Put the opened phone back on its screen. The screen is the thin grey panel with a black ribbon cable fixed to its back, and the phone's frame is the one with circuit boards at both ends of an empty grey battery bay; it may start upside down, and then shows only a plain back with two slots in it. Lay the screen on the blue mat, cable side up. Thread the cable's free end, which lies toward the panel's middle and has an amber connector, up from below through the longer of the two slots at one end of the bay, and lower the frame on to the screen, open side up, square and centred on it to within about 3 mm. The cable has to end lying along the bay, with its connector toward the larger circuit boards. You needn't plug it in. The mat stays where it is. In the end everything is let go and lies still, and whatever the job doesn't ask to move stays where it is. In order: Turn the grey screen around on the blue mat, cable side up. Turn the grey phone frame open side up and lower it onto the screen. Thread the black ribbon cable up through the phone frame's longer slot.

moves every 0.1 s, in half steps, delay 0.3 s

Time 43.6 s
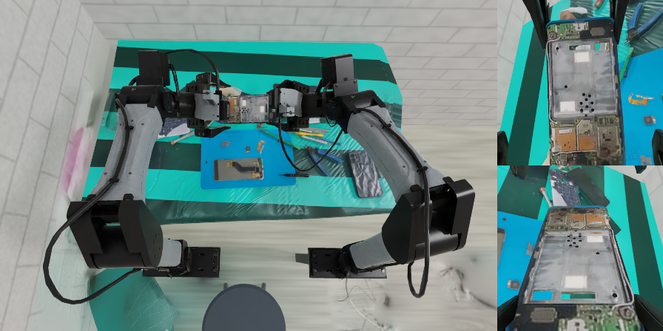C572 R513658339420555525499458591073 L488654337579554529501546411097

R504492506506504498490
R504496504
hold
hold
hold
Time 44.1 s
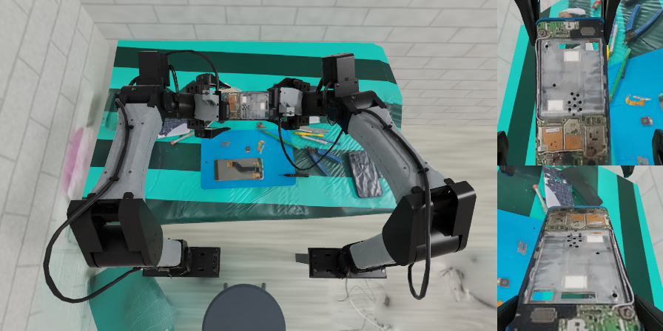C572 R513657340421555528500453589073 L488655337579554529501546411097

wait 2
L501504508
L501508516502498500500
L506522530504498498495
L511530541504496498495
L517538539504498498494
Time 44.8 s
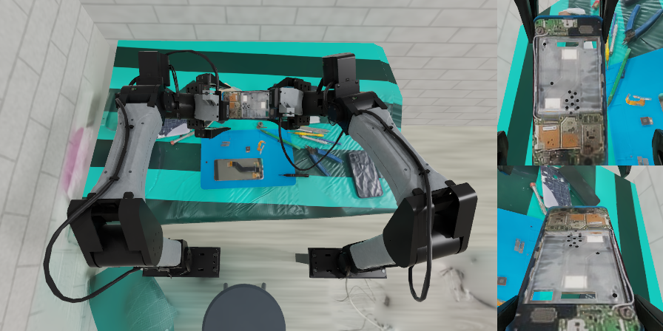C572 R513657341421555529500453588073 L488655337579554529501546411097

L522542532
L523536516
L522532505496500500500
L514524501
L510520499
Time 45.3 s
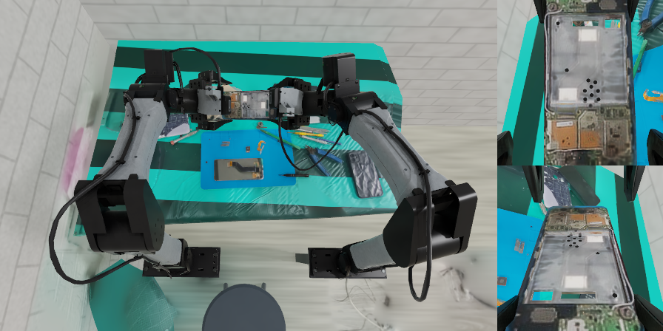C572 R513657341421555529500453588073 L490660345579552531502549413090

L508518497
L508516495
L509518493
L509518493
L506516494
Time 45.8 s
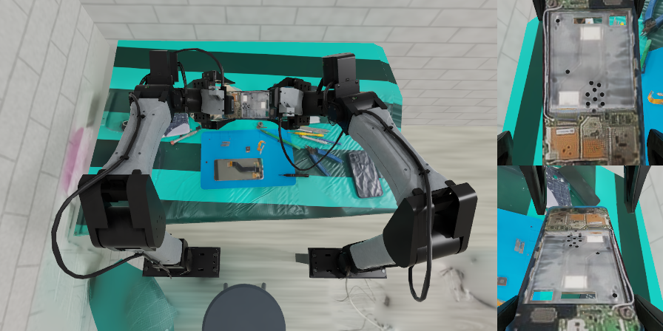C572 R513657341421555529500453588073 L490661345580552532503549413090

L500510498
L498506500
L498504500
hold
hold
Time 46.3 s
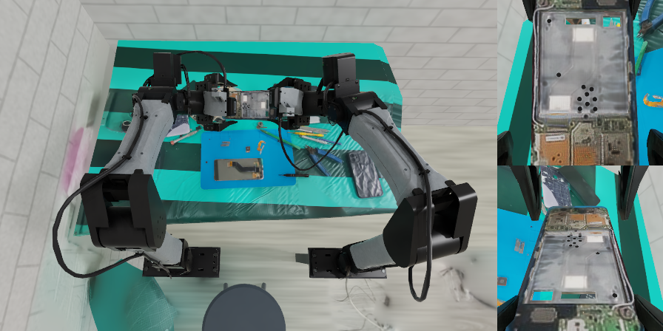C572 R513657341421555529500453588073 L492663345579552530503547412090

hold
L502502502
L504502504502500498500
L506506504504500498494
L508508505504500498494
L506506502
L506502502
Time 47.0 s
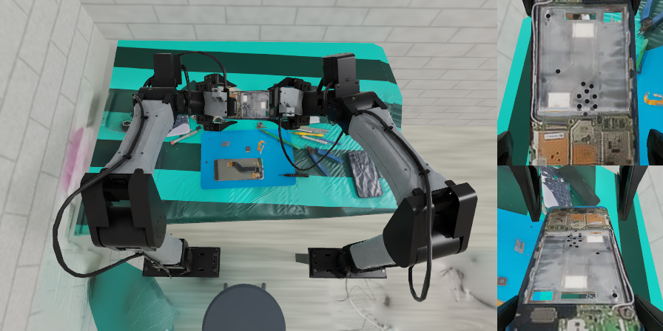C572 R513657341421555529500453588073 L492664345579553531503547412088

hold
hold
L502496500500500500475
L502496500500500500475
L502496500500500500487
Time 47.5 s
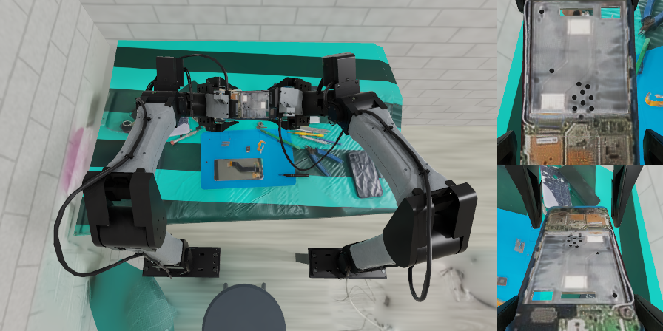C572 R513657341421555529500453588073 L492665345579552531503548412085

L500496500500500500488
L500496500500500500488
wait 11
L500496502
hold
hold
hold
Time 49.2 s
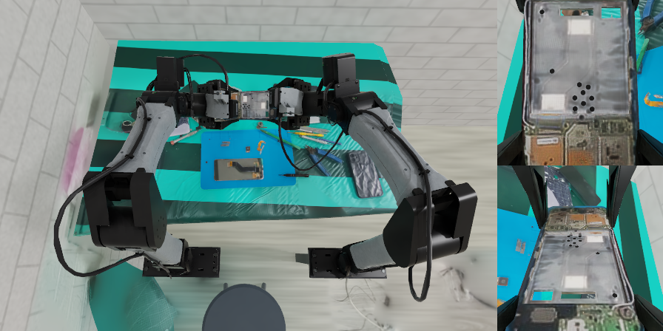C572 R513657340421555529500454589073 L492665345579552531503547412073

R500500500500500500515
R500500500500500500515
R500500500500500500511
hold
hold
hold
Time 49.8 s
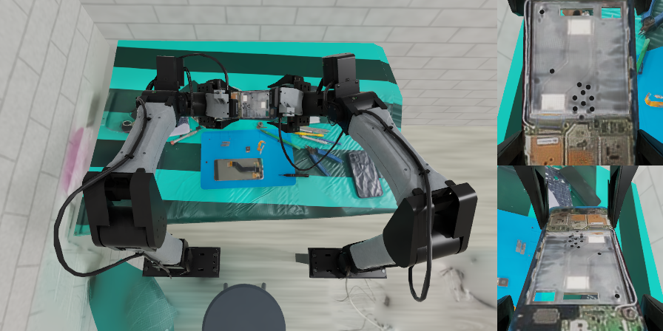C572 R513657340421554529500454589086 L492665345579552531503547412073

R500500502500500500512
R500500502500500500512
R502498500500500500507 L496504500500504500490
R502496498 L494508498
R508494497 L470518500
R512492495 L450530501
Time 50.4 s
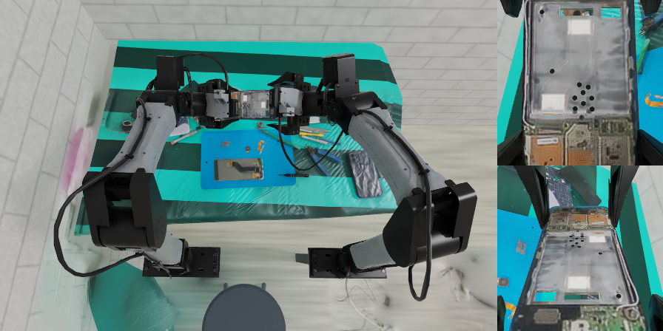C572 R513657340421555528500454589097 L492665345579552531503547412073

R520490493 L418526493492492503490
R525490492498500498500 L401514481489480507490
R529506488485508487494 L395516449477466513490
R529520484471514478494 L389524418465454518490
R514546473457520459485 L385538392453448519490
